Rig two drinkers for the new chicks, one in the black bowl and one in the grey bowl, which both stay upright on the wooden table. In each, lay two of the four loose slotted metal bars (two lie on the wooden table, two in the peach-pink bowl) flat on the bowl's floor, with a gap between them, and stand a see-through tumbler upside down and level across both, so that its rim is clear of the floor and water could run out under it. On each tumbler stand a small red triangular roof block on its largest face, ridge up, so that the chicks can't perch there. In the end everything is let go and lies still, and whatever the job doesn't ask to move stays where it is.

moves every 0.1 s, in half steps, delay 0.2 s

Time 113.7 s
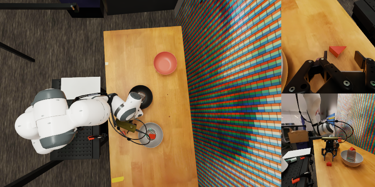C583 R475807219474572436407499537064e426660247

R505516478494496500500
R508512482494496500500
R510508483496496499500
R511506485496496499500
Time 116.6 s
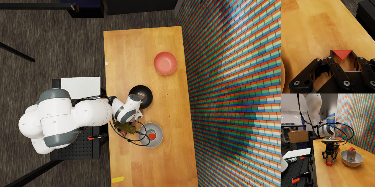C583 R475810215475570434407501536040e429662248

R499456502502500500460
R514422532521496493490
R526390562542494485490
R538378595566490477490
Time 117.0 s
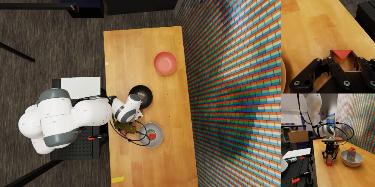C583 R476808216475571434407501536040e425660246

R543378615581486471490
R542392619591486469490
R540406618593484466490
R544422619593484466490
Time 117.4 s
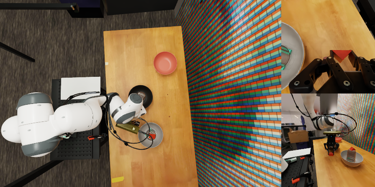C583 R485793233485591461406498533040e412652241

R545434614589484467490
R532452579563488474490
R537458573560488475490
R542460578562490476490
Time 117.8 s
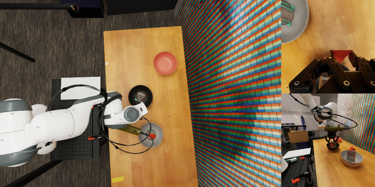C583 R493783252498600507404497527040e401647236

R549460589568490477490
R555458589568490477490
R556464583563488480490
R556474575559490481490
